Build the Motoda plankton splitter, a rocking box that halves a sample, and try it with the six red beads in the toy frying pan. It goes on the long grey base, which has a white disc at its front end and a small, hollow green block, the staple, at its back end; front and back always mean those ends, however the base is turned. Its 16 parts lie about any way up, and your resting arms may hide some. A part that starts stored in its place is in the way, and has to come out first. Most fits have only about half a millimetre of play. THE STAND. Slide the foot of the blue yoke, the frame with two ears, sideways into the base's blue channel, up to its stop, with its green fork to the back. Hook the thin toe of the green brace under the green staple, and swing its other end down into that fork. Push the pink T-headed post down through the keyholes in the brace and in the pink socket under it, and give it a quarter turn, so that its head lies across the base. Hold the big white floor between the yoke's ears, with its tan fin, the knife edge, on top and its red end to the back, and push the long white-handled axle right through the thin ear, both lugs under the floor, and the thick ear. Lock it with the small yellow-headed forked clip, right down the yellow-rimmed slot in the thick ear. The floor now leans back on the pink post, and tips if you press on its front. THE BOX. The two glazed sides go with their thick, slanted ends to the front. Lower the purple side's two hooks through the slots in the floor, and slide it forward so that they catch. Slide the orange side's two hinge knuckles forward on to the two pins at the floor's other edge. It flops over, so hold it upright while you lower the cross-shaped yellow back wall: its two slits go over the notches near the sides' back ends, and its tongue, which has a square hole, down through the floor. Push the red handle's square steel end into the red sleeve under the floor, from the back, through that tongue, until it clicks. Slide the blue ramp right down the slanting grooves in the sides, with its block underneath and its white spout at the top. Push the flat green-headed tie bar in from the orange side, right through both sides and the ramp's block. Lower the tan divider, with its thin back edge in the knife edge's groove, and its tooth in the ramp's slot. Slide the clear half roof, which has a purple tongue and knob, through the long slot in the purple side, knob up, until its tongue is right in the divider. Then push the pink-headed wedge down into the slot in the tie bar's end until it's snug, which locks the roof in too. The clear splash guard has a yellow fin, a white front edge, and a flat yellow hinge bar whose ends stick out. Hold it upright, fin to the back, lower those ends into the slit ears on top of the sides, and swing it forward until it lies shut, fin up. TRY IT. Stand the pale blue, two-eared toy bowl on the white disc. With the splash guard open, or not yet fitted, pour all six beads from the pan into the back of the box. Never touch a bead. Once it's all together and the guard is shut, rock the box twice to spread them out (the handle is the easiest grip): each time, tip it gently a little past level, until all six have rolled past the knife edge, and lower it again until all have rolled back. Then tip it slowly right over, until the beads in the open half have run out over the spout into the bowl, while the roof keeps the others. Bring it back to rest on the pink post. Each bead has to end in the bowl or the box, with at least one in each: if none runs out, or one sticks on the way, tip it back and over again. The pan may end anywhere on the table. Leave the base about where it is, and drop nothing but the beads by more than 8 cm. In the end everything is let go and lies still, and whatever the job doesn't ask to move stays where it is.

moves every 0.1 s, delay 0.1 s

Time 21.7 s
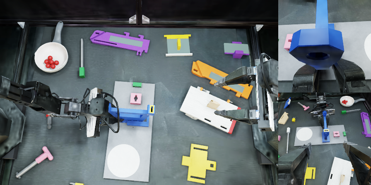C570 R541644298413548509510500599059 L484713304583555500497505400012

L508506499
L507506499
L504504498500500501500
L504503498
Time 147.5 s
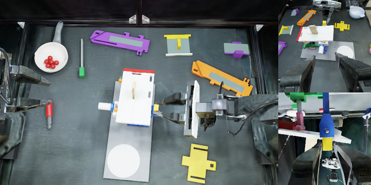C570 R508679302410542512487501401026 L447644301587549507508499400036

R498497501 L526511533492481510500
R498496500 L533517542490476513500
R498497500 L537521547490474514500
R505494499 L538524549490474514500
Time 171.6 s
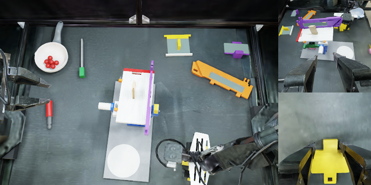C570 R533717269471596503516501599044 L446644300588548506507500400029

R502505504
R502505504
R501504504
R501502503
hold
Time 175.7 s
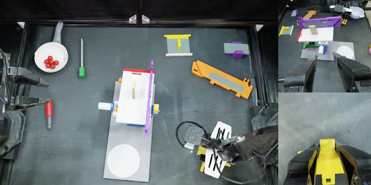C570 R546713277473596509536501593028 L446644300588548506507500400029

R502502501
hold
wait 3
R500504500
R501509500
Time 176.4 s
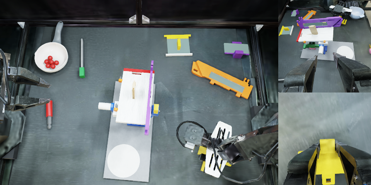C570 R547713277473596509536501593028 L446644300588548506507500400029

R501512500
R500512500
R500508500
R500504500
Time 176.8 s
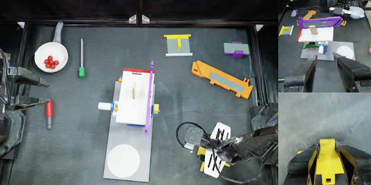C570 R547717277473596509536501593028 L446644300588548506507500400029

hold
hold
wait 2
R501500500500500500518
R501500500500500500518
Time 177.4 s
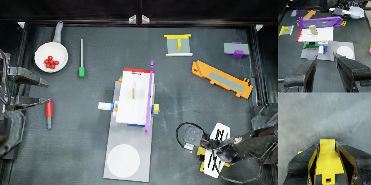C570 R547718277473596509536501593028 L446644300588548506507500400029

R500500500500500500516
hold
hold
hold
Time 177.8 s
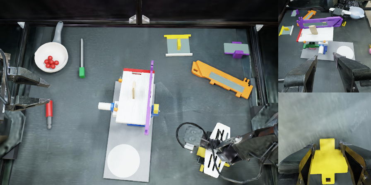C570 R547718277473596510536501593045 L446644300588548506507500400029

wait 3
R496495496499499501500
R492492492499498502500
R494485492499498503500
R497479493499498503500
R499475493499498502500
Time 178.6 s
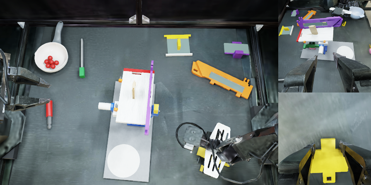C570 R547716277473596509536501593045 L446644300588548506507500400029

R499474493499499502500
R495478502497509502500
R492482511496518502500
R489486522494530501500
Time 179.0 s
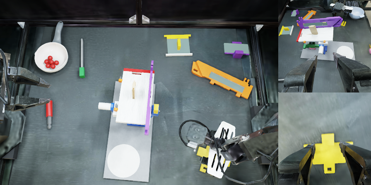C570 R547710277473596509542503591045 L446644300588548506507500400029

R488488529493537501500
R488489535493543501500
R489491538493547501500
R490492540493549501514
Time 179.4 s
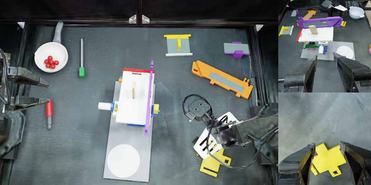C570 R545707288478597514579509561045 L446644300588548506507500400029

R492492542493549502514
R495493542493549502508
R497493542493550502500
R499494543493550502500
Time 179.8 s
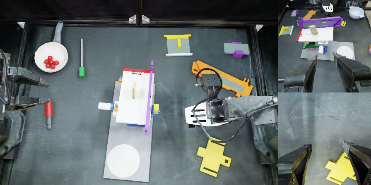C570 R544705302487598517599513501058 L446644300588548506507500400029

R501494543493549503500
R504495544494549503500
R506495543494549502500
R508495543494550502500
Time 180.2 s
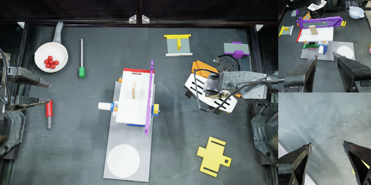C570 R546704317494599515579514441058 L446644300588548506507500400029

R510495543494550503500
R514496543495550503500
R515496542495549503500
R518497540495548503500
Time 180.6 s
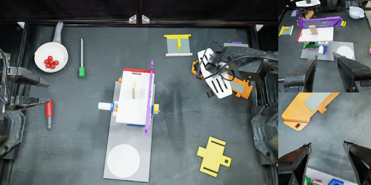C570 R550704332500599510527510404058 L446644300588548506507500400029

R519498539495547503500
R518499533496541502500
R516500528496536502500
R511502522497527502500
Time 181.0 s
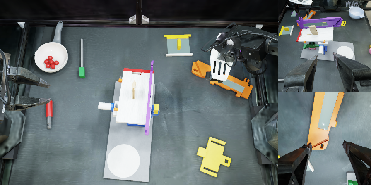C570 R558704344501600505471505404058 L446644300588548506507500400029

R508503519499521502500
R504509507498510501500
R503514496497503500500
R501511493
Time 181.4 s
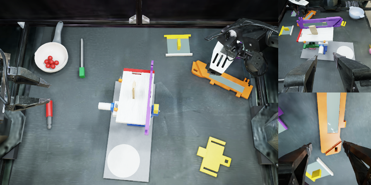C570 R561707349501600502450502413058 L446644300588548506507500400029

R502506495
R501502497
R501502497
R500501497
R501501497
R501501498
hold
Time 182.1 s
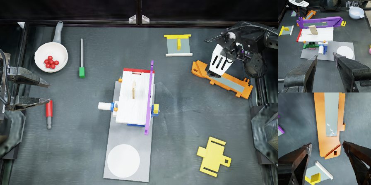C570 R561709348501600500450501414058 L446644300588548506507500400029

hold
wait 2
R498506499500499500500
R496512498500498501500
R496517498
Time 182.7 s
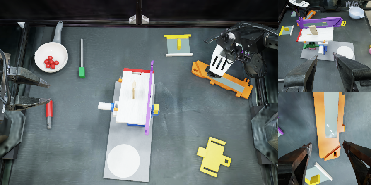C570 R561710347501600500450500413058 L446644300588548506507500400029

R497519498
R497518498
R498517498
R497510499
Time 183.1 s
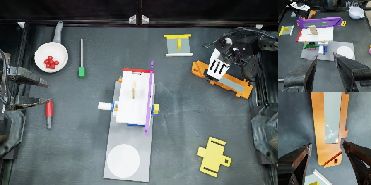C570 R561716347501600500451500413058 L446644300588548506507500400029

R498505499
R498501498
R498500498
R498500498
R498500498
hold
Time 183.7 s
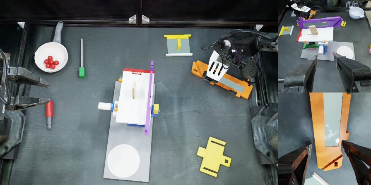C570 R561718347501600500451500413058 L446644300588548506507500400029

hold
hold
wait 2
R500500500500500500460
R500500500500500500460
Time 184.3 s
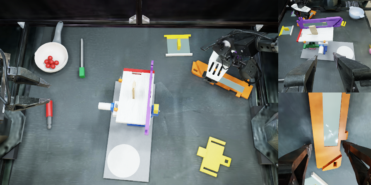C570 R561718347501600500452500413053 L446644300588548506507500400029

R500500500500500500460
R500500500500500500460
R500500500500500500460
hold
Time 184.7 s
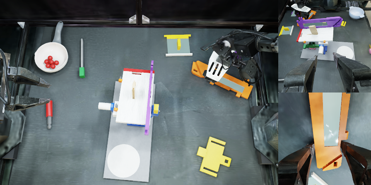C570 R560718347501600500452500413048 L446644300588548506507500400029

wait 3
R497495505502500501490 L502492499497498502500
R494491510503501502490 L505484499495496503500
R495483509503501502490 L513483499490488508500
R495475508502501502490 L519484498487482511500
R492462505503499502490 L529482499486474512500
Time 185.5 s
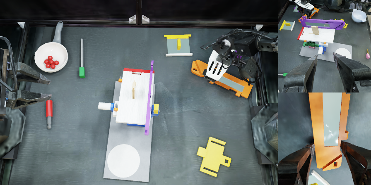C570 R560716347500600500452500412048 L449639301584554510519490402029

R488453503505496504490 L535479503486467512500
R477441498508492507490 L541477505488460506500
R468433494510488509490 L543475505491456501500
R462430490512485511490 L544473502494455492500
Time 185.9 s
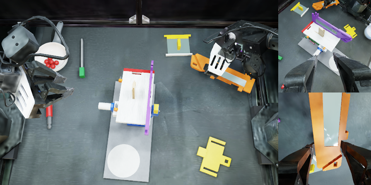C570 R556701346496600504457502410048 L462633301567567532560476424029

R460432487513483512490 L545473500497455486500
R459434486514482513490 L541477500500460482500
R458435485514482514490 L537480499501465480500
R455436485515481515490 L530487504502474482500
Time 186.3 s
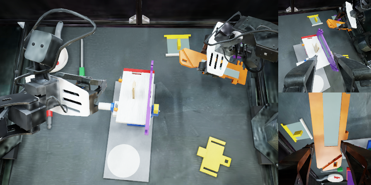C570 R543681340482597515475511404048 L479626301551561560586460468029

R452435484516480516490 L525493509503480484500
R449435483518478518490 L516503511502489491500
R447434482518477519490 L509511511502496497500
R444438480519475520490 L502507510
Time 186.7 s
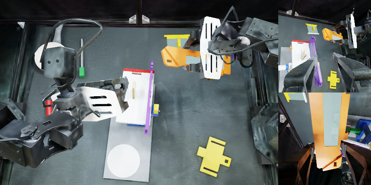C570 R527663334461589524498525403048 L488627302546553571584447485029

R442441478519474520490 L498502508
R443446478519474521490 L496498505
R445450478518475521490 L495498505
R452460482516478519490 L495497505
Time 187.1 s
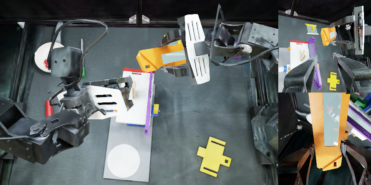C570 R508646326435572524521547414048 L490629303546553571584447485029

R458465485514481518490 L495497504
R469473490510486514490 L495496503
R477478494507491511490 L496495503
R486483498504496507490 L497496502
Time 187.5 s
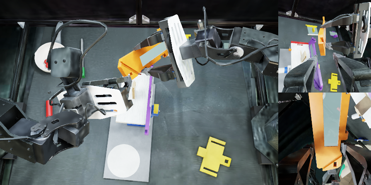C570 R496639320420558517530563428048 L489629304546552572584448485029

R491486500503498505490 L498498501
R494487501502499504490
R495487501502500503490
R496488502502500503490
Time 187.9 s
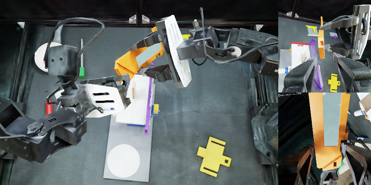C570 R494638319418555516530565430048 L488629304546552572584447485029

R495488502501500503490
R496491502
R498495502
R500497502
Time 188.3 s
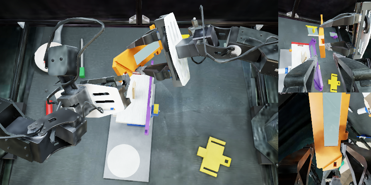C570 R493636320417553517529566431048 L488629304546552572584447485029

R500499502
R500499502
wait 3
L502504503499500500500
L503509505498499499500
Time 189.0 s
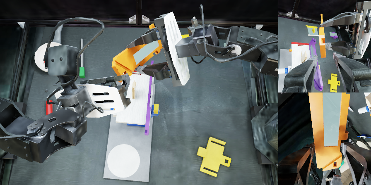C570 R493635320417553516529566431048 L488629304546552572584447485029

L505512509
L507513511
L508512511
L508512509
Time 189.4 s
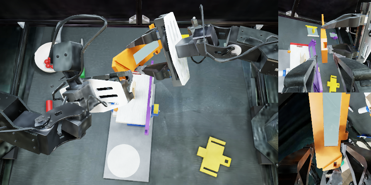C570 R493636320417553516529566431048 L490631308546552572583445487029

L506510505
L504509501
L503507498
L502506498
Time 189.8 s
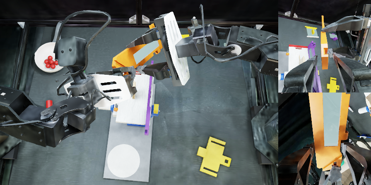C570 R493636320417553517529566431048 L491632310546552572583445487029

L502506498
L501505498
L501503498
L501502499
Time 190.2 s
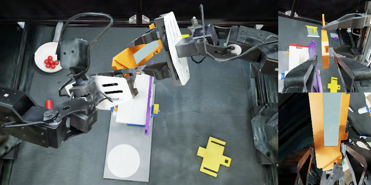C570 R493636320417553517529566431048 L492634310545553572583446487029

hold
hold
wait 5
L500499500500500500471
L500500499500501500471
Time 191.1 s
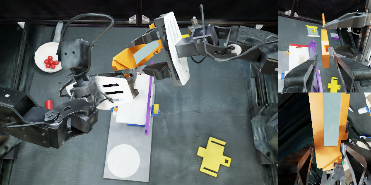C570 R493636320417553517529566431048 L492634310545553572583446487023

L500499500500500500485
L500500500500500500491
L500499500500500500491
L500499500500500500491
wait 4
R500499500500500500514
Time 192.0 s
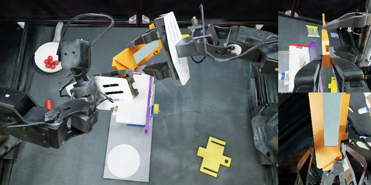C570 R493636320417553517529567431048 L492634310545553572583446487010

R500500500500500500512
R500500500500500500511
hold
hold
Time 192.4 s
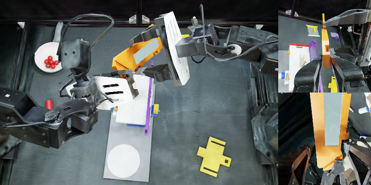C570 R493635320417553517529567431058 L492635310545553572583446488010

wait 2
R505504502500501499500
R509509506499502497500
R516504504499502498500
R521497502
R530492498503499498500 L497502498504499502491
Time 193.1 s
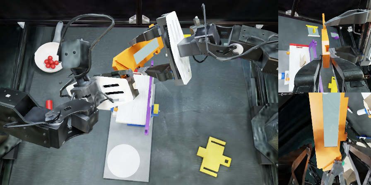C570 R495636320417554517529566430058 L492635310545553572583446488010

R536489495507497498500 L494507497509498506491
R542494486521487496500 L487521491516495513491
R544501478532479494500 L482534485521493518491
R541507477540475494500 L477549481526491523491
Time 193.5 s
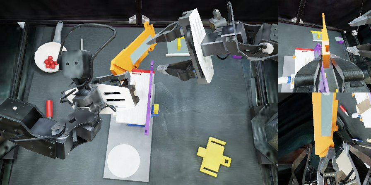C570 R507631318417553518537576447058 L489638309537547580589456485010

R537510478542473494500 L475556480529490525491
R533511479543472494500 L478559482526490522491
R531514481543473494500 L482557484523492519491
R528516481543473494500 L488550488515494513491
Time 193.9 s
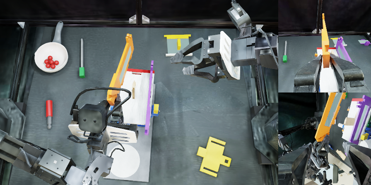C570 R520632312414549517551586509058 L482657303517527595598487486010

R526516481543473494500 L493544489510495509491
R527518481543473493500 L496531491505497504491
R527521481543474493500 L496523491502497502491
R525523482541475493500 L497511493
